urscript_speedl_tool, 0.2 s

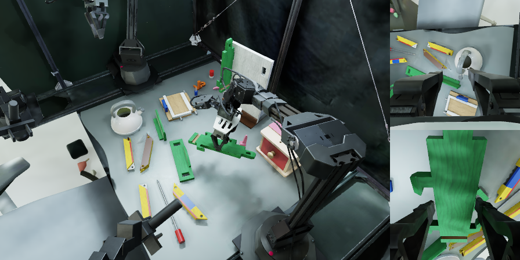R 79 665 514, -23 97 -13, -44 -22 -87, 51. L -317 430 779, -9 88 -47, -54 35 76, 34. Camera 794, -1 76 65, 100 1 0

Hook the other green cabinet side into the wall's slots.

speedl(in_tool([-0.093, -0.021, -0.048, 0.01, 0.04, 0.71]), a=5) # right
rq_move(214) # right
speedl(in_tool([0.001, 0.002, 0.001, 0.00, 0.00, 0.00]), a=5) # left
rq_move(115) # left
